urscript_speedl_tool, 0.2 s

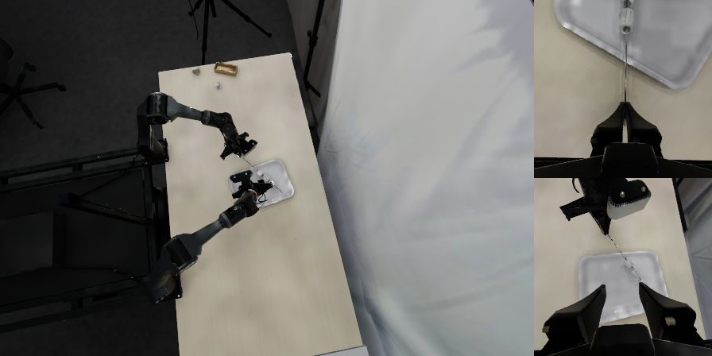R -56 1061 284, 3 84 54, 95 -18 23, 54. L -132 1158 457, 19 96 -21, -67 -3 -74, 2. Camera 1200, 0 96 28, 100 0 0

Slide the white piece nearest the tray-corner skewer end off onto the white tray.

speedl(in_tool([0.007, -0.011, 0.097, 0.17, 0.03, -0.20]), a=5) # right
rq_move(119) # right
speedl(in_tool([-0.104, -0.043, -0.030, -0.19, -0.01, 0.53]), a=5) # left
rq_move(255) # left
